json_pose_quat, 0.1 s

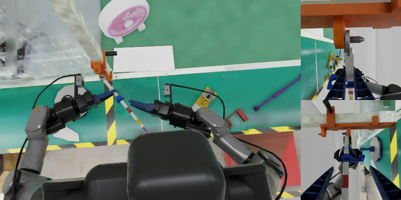R 286 59 167, 36 93 0, 0 0 -100, 79. L 335 130 182, 34 -94 -1, 0 -1 100, 14. Camera 129 3 1147, 17 -1 -99, -8 -100 0
{"right": {"position": [0.286, 0.059, 0.167], "rotation": [0.696, -0.695, 0.127, -0.130], "gripper": 0.079}, "left": {"position": [0.335, 0.130, 0.182], "rotation": [0.693, 0.700, 0.123, 0.121], "gripper": 0.014}}

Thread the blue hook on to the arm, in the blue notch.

{"right": {"position": [0.287, 0.062, 0.167], "rotation": [0.696, -0.694, 0.124, -0.133], "gripper": 0.087}, "left": {"gripper": 0.000}}
